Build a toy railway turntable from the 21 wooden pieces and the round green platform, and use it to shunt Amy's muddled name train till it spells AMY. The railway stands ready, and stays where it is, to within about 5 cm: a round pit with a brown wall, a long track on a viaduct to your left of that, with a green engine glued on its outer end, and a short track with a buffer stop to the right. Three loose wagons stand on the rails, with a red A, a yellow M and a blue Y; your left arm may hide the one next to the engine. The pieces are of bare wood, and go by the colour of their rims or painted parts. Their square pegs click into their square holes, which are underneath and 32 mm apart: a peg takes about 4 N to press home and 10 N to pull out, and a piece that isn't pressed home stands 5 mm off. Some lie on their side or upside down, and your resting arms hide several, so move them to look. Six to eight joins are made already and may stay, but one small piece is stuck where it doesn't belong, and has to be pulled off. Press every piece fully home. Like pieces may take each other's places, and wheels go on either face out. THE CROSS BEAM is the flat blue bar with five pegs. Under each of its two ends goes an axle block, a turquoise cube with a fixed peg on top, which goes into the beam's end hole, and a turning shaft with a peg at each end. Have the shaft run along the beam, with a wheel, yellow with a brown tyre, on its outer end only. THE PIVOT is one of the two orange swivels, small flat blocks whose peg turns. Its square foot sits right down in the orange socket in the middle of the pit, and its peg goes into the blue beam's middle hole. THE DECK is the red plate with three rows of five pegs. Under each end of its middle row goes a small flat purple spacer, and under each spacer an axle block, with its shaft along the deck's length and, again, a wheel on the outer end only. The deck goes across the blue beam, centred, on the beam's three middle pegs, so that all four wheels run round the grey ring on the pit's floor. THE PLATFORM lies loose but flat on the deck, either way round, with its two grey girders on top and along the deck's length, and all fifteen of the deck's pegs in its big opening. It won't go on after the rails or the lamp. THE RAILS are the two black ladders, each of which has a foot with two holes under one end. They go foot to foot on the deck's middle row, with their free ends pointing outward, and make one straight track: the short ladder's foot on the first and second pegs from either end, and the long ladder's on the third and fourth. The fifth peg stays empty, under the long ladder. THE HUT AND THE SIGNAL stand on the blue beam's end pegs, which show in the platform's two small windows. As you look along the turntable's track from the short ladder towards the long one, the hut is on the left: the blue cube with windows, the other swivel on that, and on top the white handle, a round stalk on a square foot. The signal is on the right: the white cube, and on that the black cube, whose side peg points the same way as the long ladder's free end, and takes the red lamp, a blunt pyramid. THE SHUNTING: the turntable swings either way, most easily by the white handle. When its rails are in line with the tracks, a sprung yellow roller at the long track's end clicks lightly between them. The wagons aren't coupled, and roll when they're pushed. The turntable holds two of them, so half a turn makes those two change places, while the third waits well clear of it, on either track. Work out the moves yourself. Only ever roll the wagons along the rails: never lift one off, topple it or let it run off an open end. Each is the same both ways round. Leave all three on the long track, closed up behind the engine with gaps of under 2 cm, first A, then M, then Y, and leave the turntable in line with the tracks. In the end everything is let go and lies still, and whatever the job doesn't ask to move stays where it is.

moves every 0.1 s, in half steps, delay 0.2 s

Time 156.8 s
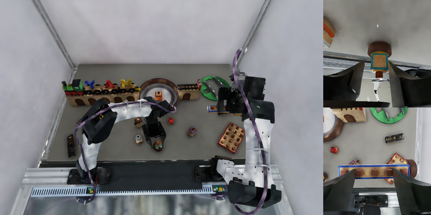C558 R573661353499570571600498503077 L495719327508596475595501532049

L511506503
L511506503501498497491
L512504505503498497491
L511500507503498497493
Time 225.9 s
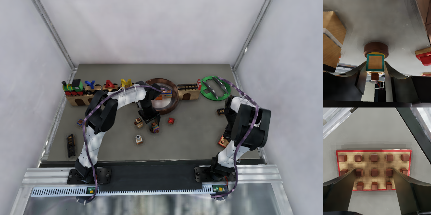C558 R602720339550579463442499419078 L491720353514597478584500554032

L500494500
L500494500
L500496500
hold
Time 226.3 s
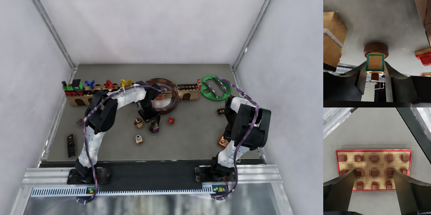C558 R602720339550579463442499419078 L491720354514597479584500554032

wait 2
R498484492496502501490 L496478495496500501490
R496470487494502502490 L491462490495500504490
R500456492 L481434487
R501444496497500499490 L472418484
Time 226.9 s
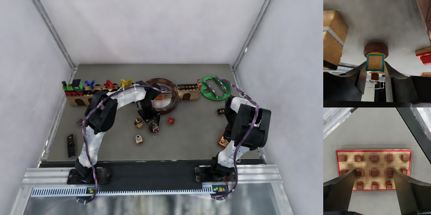C558 R602720339550579463442499419078 L491718353513597478584501554032

R497420558515482489490 L438390484499498496490
R490402616532464482490 L410370486502494493490
R468390659546448473490 L377368494505488490490
R453388678553438469490 L360380493505484488490
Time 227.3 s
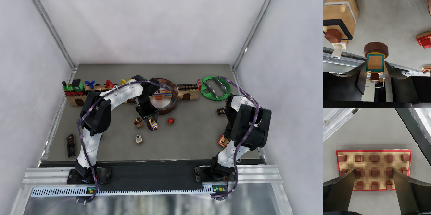C558 R601716344552579468445502416078 L486703353515597480583498556032

R428394667555436468490 L348408489505482488490
R415398658555438468490 L348430489503478489490
R394396646558440471490 L346456491504466486490
R380390640563442474490 L348470495505454482490
